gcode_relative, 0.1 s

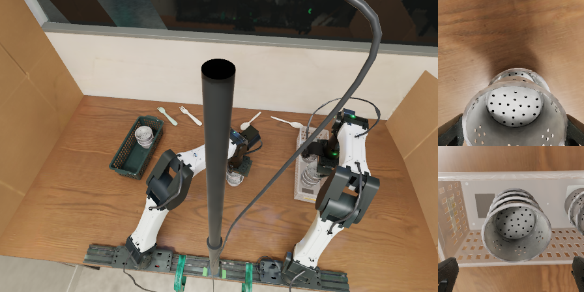R 362 -360 159, 2 -1 -100, 99 -13 2, 92. L 349 -42 91, 16 -6 -99, -27 -96 1, 74. Camera -112 -8 930, 56 4 -83, 9 -100 2

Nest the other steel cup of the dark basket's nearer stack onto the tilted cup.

T1 G91 G1 X0.0 Y0.0 Z0.0 A0.0 B0.0 C0.0 S92.4
T2 G91 G1 X-0.4 Y-0.1 Z0.3 A0.0 B0.0 C0.0 S69.9
